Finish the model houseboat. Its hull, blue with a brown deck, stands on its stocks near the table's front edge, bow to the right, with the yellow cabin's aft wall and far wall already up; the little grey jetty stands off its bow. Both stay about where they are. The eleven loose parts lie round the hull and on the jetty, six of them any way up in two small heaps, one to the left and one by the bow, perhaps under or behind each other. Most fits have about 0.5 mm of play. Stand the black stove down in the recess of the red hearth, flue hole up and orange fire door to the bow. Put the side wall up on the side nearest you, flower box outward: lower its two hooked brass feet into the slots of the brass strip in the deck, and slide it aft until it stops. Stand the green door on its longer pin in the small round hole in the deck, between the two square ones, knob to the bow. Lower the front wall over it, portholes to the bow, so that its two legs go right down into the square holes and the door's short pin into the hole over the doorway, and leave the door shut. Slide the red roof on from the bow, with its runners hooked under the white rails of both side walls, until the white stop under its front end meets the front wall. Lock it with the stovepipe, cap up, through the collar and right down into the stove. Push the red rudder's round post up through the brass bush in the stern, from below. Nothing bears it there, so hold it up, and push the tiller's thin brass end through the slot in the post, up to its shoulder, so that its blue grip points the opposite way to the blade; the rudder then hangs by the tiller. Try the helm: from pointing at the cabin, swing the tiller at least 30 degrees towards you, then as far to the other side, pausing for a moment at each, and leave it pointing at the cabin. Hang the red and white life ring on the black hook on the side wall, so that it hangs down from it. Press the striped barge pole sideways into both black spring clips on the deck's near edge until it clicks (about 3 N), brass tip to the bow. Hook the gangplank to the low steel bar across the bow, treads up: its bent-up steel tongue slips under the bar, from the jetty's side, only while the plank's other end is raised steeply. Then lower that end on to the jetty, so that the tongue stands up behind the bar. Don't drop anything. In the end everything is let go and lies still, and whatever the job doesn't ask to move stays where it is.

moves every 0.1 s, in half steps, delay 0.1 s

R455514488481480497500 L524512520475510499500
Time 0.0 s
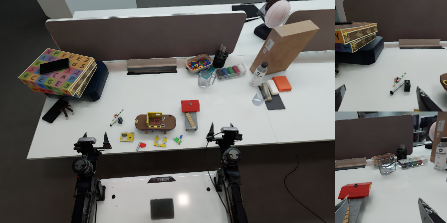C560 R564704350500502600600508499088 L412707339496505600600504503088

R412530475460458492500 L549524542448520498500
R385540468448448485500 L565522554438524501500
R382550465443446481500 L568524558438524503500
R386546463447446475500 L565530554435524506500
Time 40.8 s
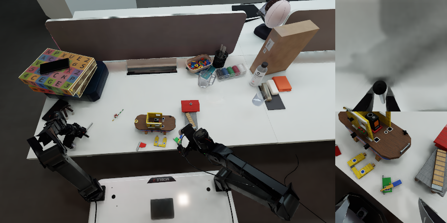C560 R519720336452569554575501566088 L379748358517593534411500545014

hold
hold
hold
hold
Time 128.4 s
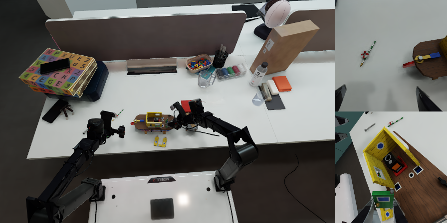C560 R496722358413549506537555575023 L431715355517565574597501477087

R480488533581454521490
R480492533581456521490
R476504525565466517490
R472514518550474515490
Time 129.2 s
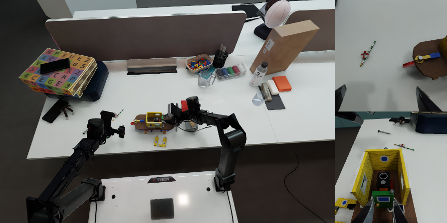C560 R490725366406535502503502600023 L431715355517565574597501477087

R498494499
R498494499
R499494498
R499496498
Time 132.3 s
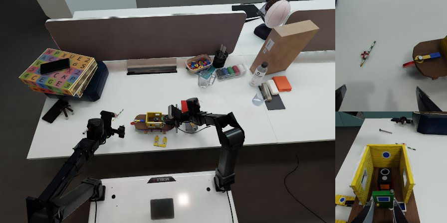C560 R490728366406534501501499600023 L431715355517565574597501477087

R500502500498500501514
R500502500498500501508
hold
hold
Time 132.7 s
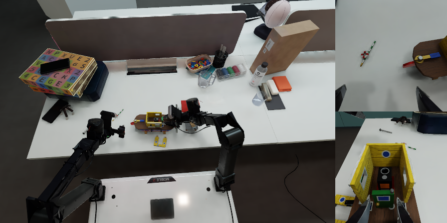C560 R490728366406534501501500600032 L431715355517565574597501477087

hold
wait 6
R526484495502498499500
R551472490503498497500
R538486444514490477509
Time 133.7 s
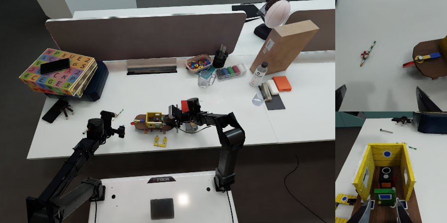C560 R493727365406534501501500600031 L431715355517565574597501477087

R511510399525484456509
R490528382533474441516
R490532399538472435511
R494534419540468435516
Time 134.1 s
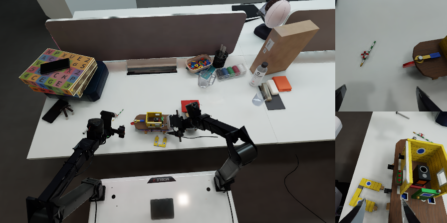C560 R494726349418557498488485598047 L431715355517565574597501477087

R498532432538464437511
R499530451539462439516
R498526457539458439511
R498526469540456441511
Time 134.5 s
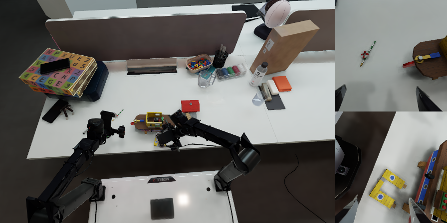C560 R491731336445583499457473586067 L431715355517565574597501477087

R498526478540454443506
R499522490538452444508
R499518496539450446505
R500518506539448446500
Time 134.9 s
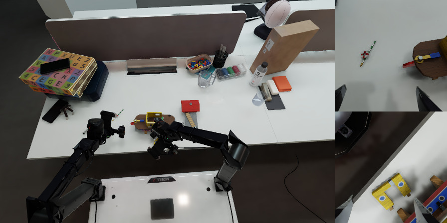C560 R488735332474596508426474562078 L431715355517565574597501477087

R499516513539446446500
R498514523539444446500
R497512532539444446500
R503506524525464464500
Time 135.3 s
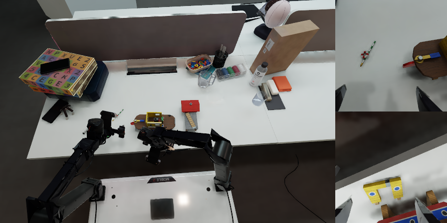C560 R485738334498597526405490528079 L431715355517565574597501477087

R510500514512484482500
R510494507504494493500
R510494506504498493500
R509494504505498495500
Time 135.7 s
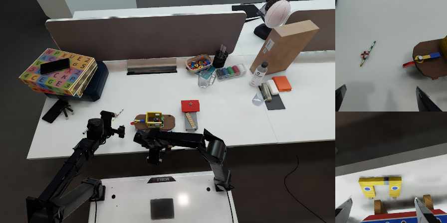C560 R485739336504595532402498518079 L431715355517565574597501477087

R509496504505498495500
R506498500
R504498501
hold
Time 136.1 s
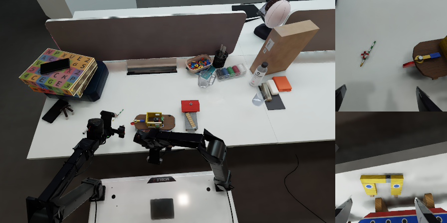C560 R485739337505594534401500517079 L431715355517565574597501477087

hold
hold
R506520507498500499500
R510540514
R506546515
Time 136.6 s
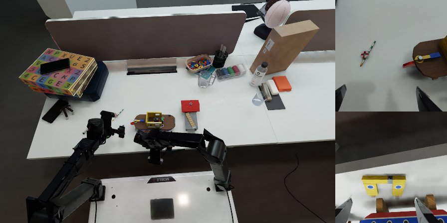C560 R486740337506594534401501516079 L431715355517565574597501477087

R499540511
R496530507
R495526505
R497518505
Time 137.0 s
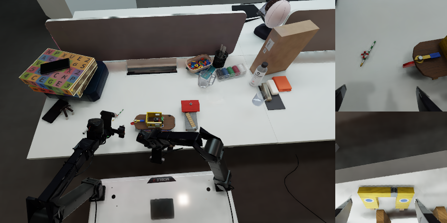C560 R488747339507594534401501517079 L431715355517565574597501477087

R496510501
R496506499498502501475
R498506499498502501475
R498506499498502501485
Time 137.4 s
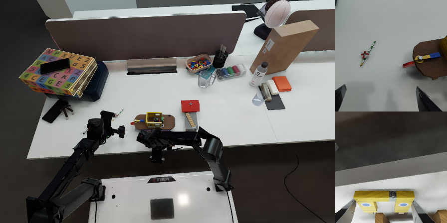C560 R488748340507594534401501517067 L431715355517565574597501477087

R498504499498500501490
R498504499498500501490
R499504498498500501490
R498488499
R498470499499502502490
R499456498
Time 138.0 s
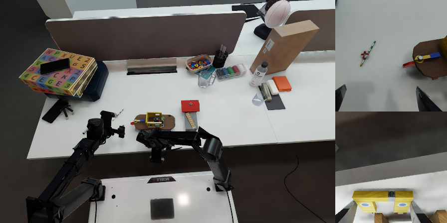C560 R487747340507594532401501517065 L431715355517565574597501477087

R502450499
R501464502
R502482499
R502490499
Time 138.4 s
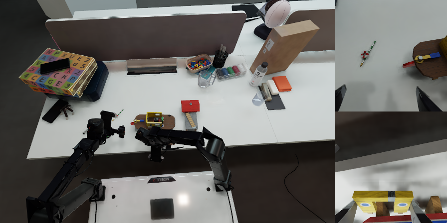C560 R487741340506595532401501517065 L431715355517565574597501477087

R500492500
R501490502
R501490502
R501492502
R501494502
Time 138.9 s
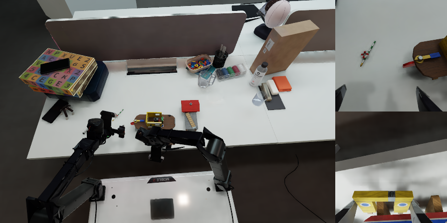C560 R487741340506595532401501517065 L431715355517565574597501477087

R501498502
hold
hold
hold
R502454479496508507490
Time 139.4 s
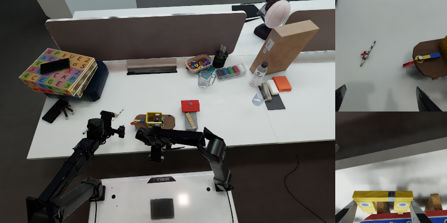C560 R487740340506594533402500517065 L431715355517565574597501477087

R507408457491516513490
R510380445482526524490
R516384448477532529490
R520412469469544536490
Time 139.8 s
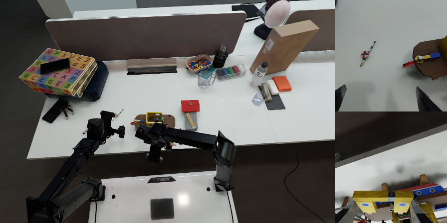C560 R488723333498596527404490528065 L431715355517565574597501477087

R518434489462552544490
R513460511460556551490
R508470521459554555490
R500486531458552557490
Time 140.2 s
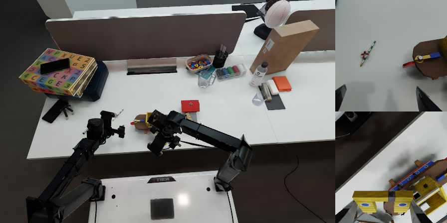C560 R492710333477597512424475560065 L431715355517565574597501477087

R495492541458550559490
R495500549459546561490
R493502556460544565490
R493510564459540568490
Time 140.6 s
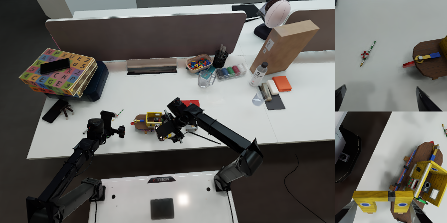C560 R495710342447585502460473588065 L431715355517565574597501477087

R493512572459536570490
R494522583458530574490
R496528590459526576490
R486528577470516562490
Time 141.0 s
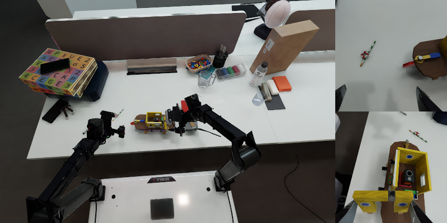C560 R496716356418557500493489599065 L431715355517565574597501477087

R475526559480508547490
R477508529492500529490
R488496510498498515490
R496492499500496508490
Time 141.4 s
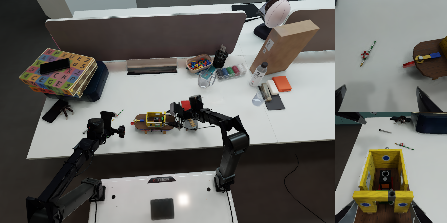C560 R494722366407537502502501600065 L431715355517565574597501477087

R497496497500496506490
R497496497499496504490
R497496497
hold
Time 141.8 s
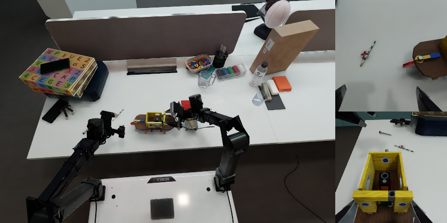C560 R493721366406535501501501600065 L431715355517565574597501477087

hold
hold
hold
hold
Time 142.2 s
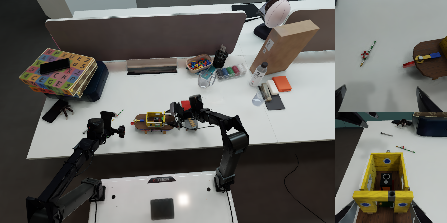C560 R493721366406535500501502600065 L431715355517565574597501477087

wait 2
R496500499
R489502497502498501490
R485502498
R483502499
R488502501
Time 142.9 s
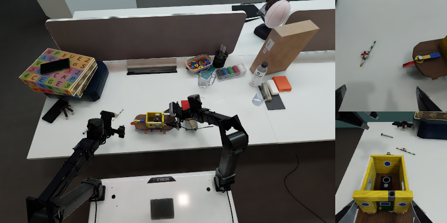C560 R491721365406533499499500600065 L431715355517565574597501477087

R494502502
hold
hold
hold
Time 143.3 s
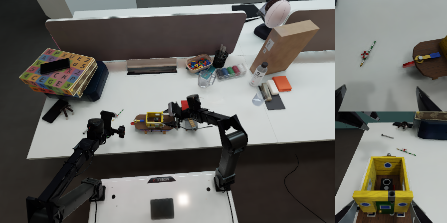C560 R490721365406533499499501600065 L431715355517565574597501477087

hold
hold
hold
hold
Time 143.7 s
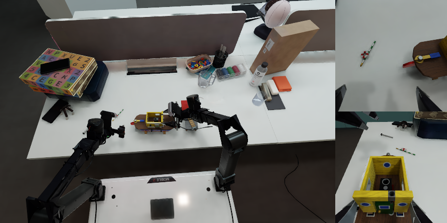C560 R490721366406534500500500600065 L431715355517565574597501477087

R500504500
R501510498
R501510498
R499512498
R500506500
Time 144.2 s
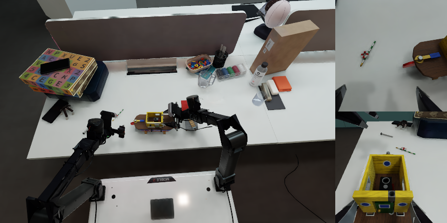C560 R490722366406534500500500600065 L431715355517565574597501477087

R500504500
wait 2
R502504499
R500504500
hold
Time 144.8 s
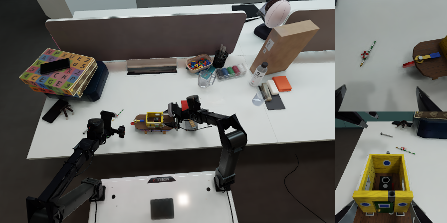C560 R490723366406533500500500600065 L431715355517565574597501477087

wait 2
R501502498
R503498495
R503500497
R501504498
R501504498
R501502498
R501502498
R501502498
R501502498
R502502499
R502502499
hold
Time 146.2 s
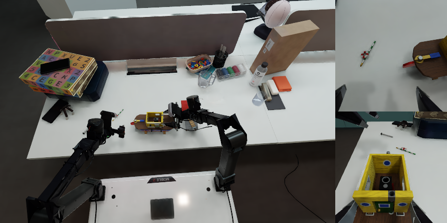C560 R490723366406533500499500600065 L431715355517565574597501477087

hold
hold
hold
hold
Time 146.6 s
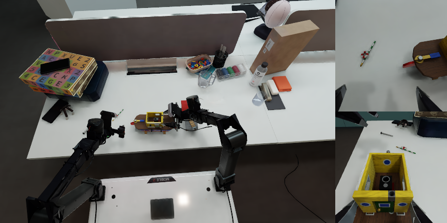C560 R490723366406534500500500600065 L431715355517565574597501477087

R502506499
R502512499
R499514498498500501490
R499512498
R500508500
R500504500
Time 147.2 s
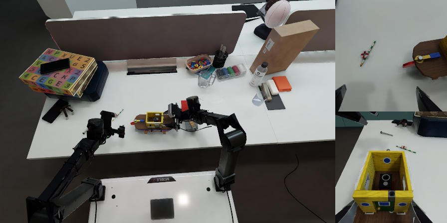C560 R490724366406534500500500600065 L431715355517565574597501477087

R500504500
R500504500
R500504500
R500504500
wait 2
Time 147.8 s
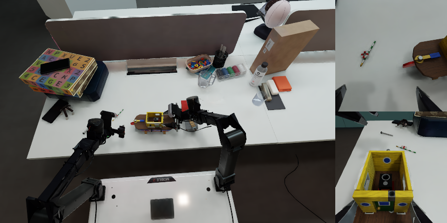C560 R490724366406533500500500600065 L431715355517565574597501477087

hold
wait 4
R500502500499502498514
R500502500499502498508
hold
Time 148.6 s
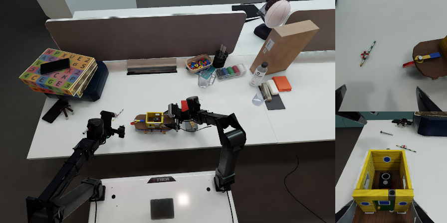C560 R490726365406535500500502600071 L431715355517565574597501477087

R499486504505500503500
R499486504505498505500
R499486504505498505500
R499488502
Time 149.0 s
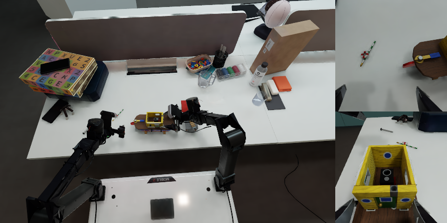C560 R491726365406535500501503600073 L431715355517565574597501477087

R498492501
R500496500
hold
hold
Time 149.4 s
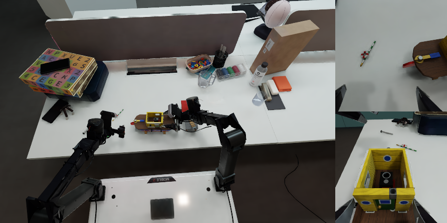C560 R490725365406534500500501600073 L431715355517565574597501477087

hold
R523480502 L494510516492516525490
R546460502 L490522532485532552490
R561468473490516480505 L486530537481544566483
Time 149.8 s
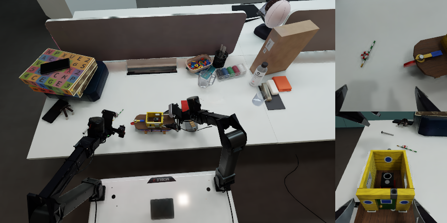C560 R492723365406534500500501600073 L431716356516569570595508471081

R561492443479532462505 L483532536480548568489
R560512425474548453507 L484530533477554565483
R562522424474560451505 L484530533476556563488
R562520424480570458509 L484530532473558559483
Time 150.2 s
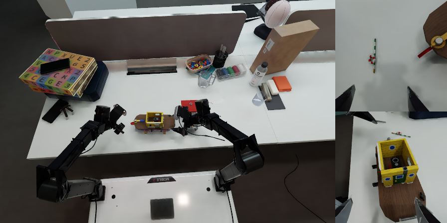C560 R504718355416552515521505598080 L429722364506582557573536441061

R564518426486578466507 L484530532471560558488
R569518427494584479500 L483530530470562554484
R570518431498586486500 L483530528467564551489
R550514463498560492500 L483528528464566548489
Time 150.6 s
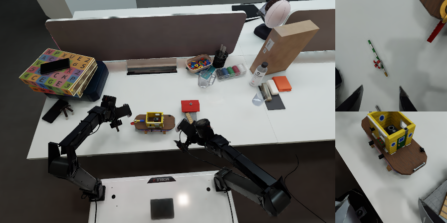C560 R513719339440566545561502579087 L426727372495591542531541414041

R532512495496532495500 L485528527463566546494
R514510506497514497500 L484528523460568542500
R507510504499506496500 L481528522459568539500
R507510504499506496500 L483528521456570535500
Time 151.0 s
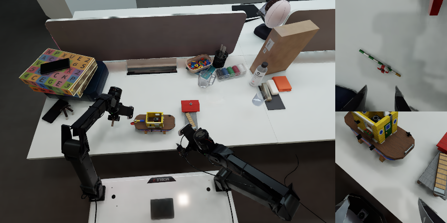C560 R517719336449567554574502567087 L425733379485595525484523404033

R507508504 L483528521453570532500
R505504503 L488516508469544521500
R502504501 L492506492482520511500
L495496489493506504500
